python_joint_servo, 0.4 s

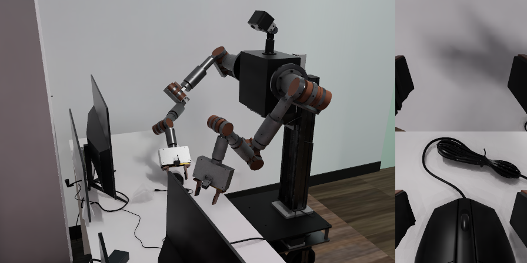R joints -36 94 32 -42 77 48 -53, 480 132 40, 5 69 -72, 100 -5 2, 72. L joints -114 -106 75 -119 24 120 -25, 464 455 107, 29 2 -96, 61 -77 17, 72. Camera 941 1679 859, -32 -88 -34, -94 34 0
right.servo_j([-0.626, 1.635, 0.552, -0.725, 1.341, 0.837, -0.918])
right.gripper.move(0.072)
left.servo_j([-1.995, -1.852, 1.300, -2.083, 0.412, 2.089, -0.441])
left.gripper.move(0.072)

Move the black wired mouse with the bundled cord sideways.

right.servo_j([-0.632, 1.642, 0.557, -0.707, 1.345, 0.831, -0.937])
